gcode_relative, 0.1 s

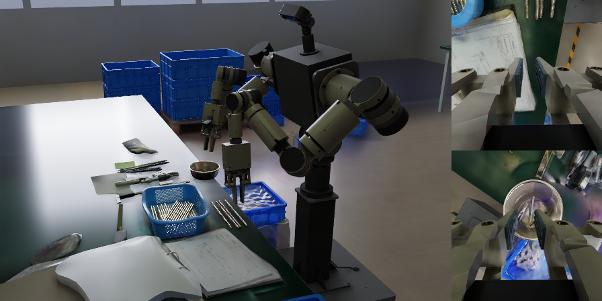R 344 -223 129, 21 15 -97, 57 -82 0, 21. L 420 305 143, 0 14 -99, -100 0 0, 15. Camera 967 1675 845, -32 -88 -34, -94 35 0

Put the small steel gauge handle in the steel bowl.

M2
